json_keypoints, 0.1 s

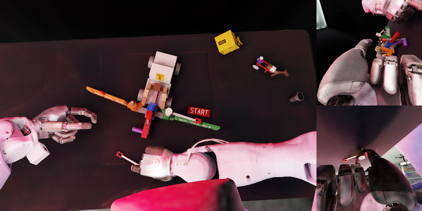R 224 68 27, -1 28 -96, -58 -78 -22, 16, tips -49 -76 197, -45 -100 197, -28 -75 101, -8 -76 93, 11 -84 84. L 369 199 178, -31 -95 6, 44 -20 -88, 27, tips -48 77 195, -47 114 194, -28 79 97, -7 80 91, 12 87 82. Camera 240 24 946, 20 -2 -98, -11 -99 0
{"right": {"points": [225.3, 34.5, 142.1, 234.1, 82.3, 31.0, 213.0, 54.0, 23.0], "thumb": [-48.7, -76.0, 196.8], "index": [-45.4, -100.2, 196.7], "middle": [-28.2, -74.6, 100.9], "ring": [-8.3, -75.7, 92.6], "little": [11.3, -83.9, 83.7]}, "left": {"points": [406.1, 312.4, 171.0, 379.4, 193.8, 157.6, 358.6, 203.2, 198.8], "thumb": [-47.9, 77.2, 195.0], "index": [-46.5, 113.7, 194.2], "middle": [-27.6, 78.8, 96.6], "ring": [-6.9, 80.2, 90.7], "little": [12.4, 86.7, 82.2]}}

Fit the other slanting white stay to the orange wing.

{"right": {"points": [225.3, 34.4, 142.2, 229.4, 76.0, 29.2, 217.7, 60.3, 24.8]}, "left": {"points": [425.5, 309.6, 180.5, 391.9, 195.0, 154.7, 367.7, 202.7, 193.6], "thumb": [-48.0, 77.0, 195.1], "index": [-46.6, 114.0, 194.3], "middle": [-27.8, 78.9, 96.4], "ring": [-6.9, 80.1, 90.8]}}
